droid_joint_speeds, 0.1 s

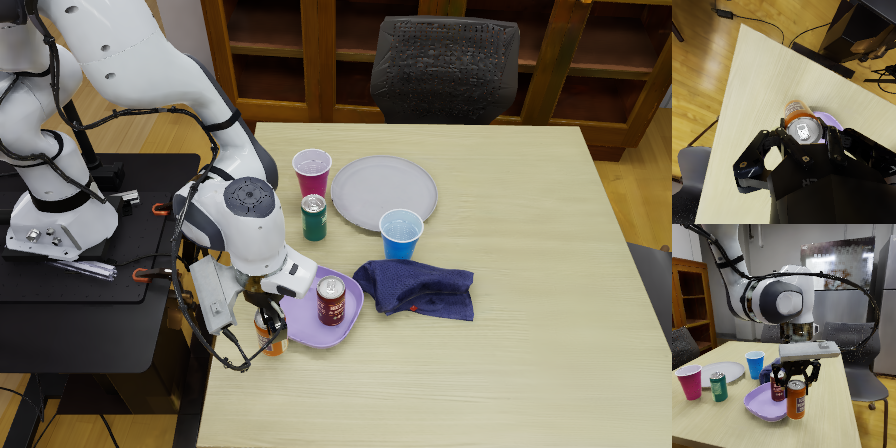R joints -23 18 -7 -139 5 157 -59, 420 -247 114, -1 1 -100, -40 92 2, 58. Camera 542 -783 1003, 0 66 -75, 100 0 0

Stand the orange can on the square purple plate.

[-0.01, 0.00, 0.01, 0.01, 0.00, 0.00, 0.01, 0.66]
